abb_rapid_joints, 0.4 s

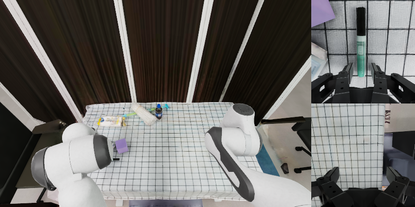R joints -1 -41 -1 -153 1 114 46, 339 -255 310, 3 2 -100, -100 4 -3, 85. L joints 8 18 11 -143 -9 161 73, 435 408 20, 0 0 -100, -100 3 0, 33. Camera -44 39 1081, 68 1 -73, -1 -100 -2
T_ROB_R: MoveAbsJ [-0.6,-40.7,-0.6,-152.6,0.9,113.6,45.8], vmax, fine, tool0;
T_ROB_R: g_MoveTo 84.9;
T_ROB_L: MoveAbsJ [7.9,18.1,10.6,-143.4,-9.3,160.8,73.4], vmax, fine, tool0;
T_ROB_L: g_MoveTo 33.2;

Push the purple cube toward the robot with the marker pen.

T_ROB_L: MoveAbsJ [7.8,17.8,10.8,-143.2,-9.1,160.4,73.2], vmax, fine, tool0;
T_ROB_L: g_MoveTo 0.3;
